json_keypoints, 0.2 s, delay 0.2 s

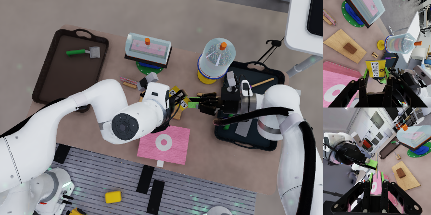R 454 -139 236, -13 97 -23, 70 -8 -71, 30. L 453 -86 243, 50 -36 -79, 54 -58 61, 54. Camera 232 -73 1048, 21 5 -98, 22 -98 0
{"right": {"points": [469.1, -255.2, 263.7, 436.5, -137.4, 254.2, 471.4, -141.3, 218.5]}, "left": {"points": [393.2, -43.5, 338.0, 473.5, -107.6, 265.7, 433.2, -64.8, 220.8]}}

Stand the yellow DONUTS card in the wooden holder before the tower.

{"right": {"points": [467.2, -244.5, 261.6, 435.0, -126.6, 251.9, 469.9, -130.6, 216.3]}, "left": {"points": [393.2, -43.5, 338.0, 462.6, -96.0, 253.6, 444.0, -76.3, 233.0]}}
